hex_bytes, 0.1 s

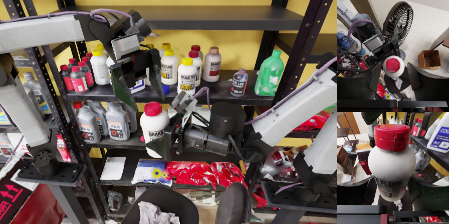R -38 385 418, -92 1 39, 39 -3 92, 74. L -50 270 419, 55 36 -76, -83 12 -54, 70. Camera 460, -1 59 81, 100 1 0

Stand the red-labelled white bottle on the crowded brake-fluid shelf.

807801802800800800A047FB7FA8018088058052DF
